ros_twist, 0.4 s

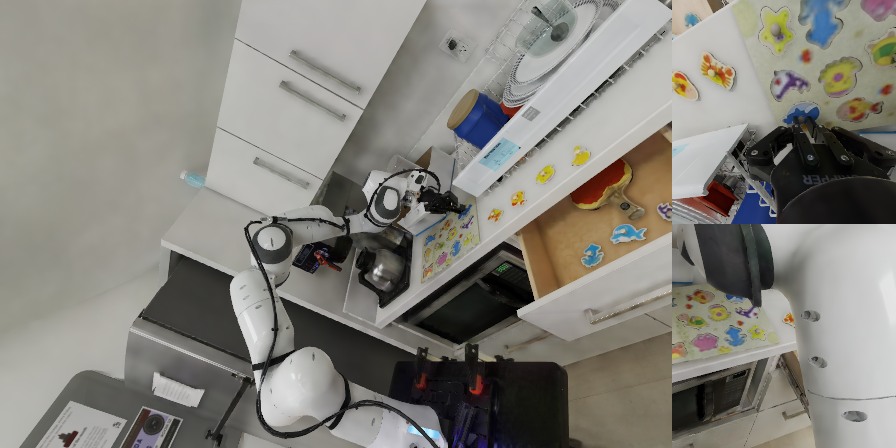R 695 19 27, 14 -10 -99, 7 99 -10, 20. Camera -26 -774 567, 49 86 -16, 31 -34 -89

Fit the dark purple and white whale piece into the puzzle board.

twist: {linear: {x: 0.001, y: 0.000, z: 0.055}, angular: {x: 0.00, y: 0.00, z: 0.00}}
gripper: {position: 0.026}
